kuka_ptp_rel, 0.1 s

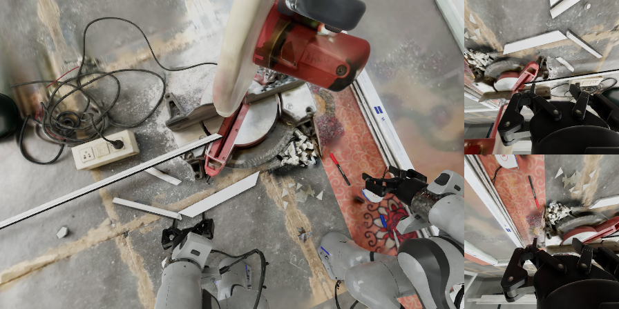R joints -3 -62 -7 -161 -2 127 -9, 349 -313 374, 46 1 -89, -2 100 0, 88. L joints 4 -62 7 -161 3 125 8, 346 317 375, 44 0 -90, 2 100 1, 88. Camera 440 156 1068, 11 -3 -99, -23 -97 0

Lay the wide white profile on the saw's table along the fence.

L: PTP_REL {A1 -0.06, A2 2.02, A3 -0.68, A4 -0.01, A5 -0.79, A6 0.89, A7 3.04}
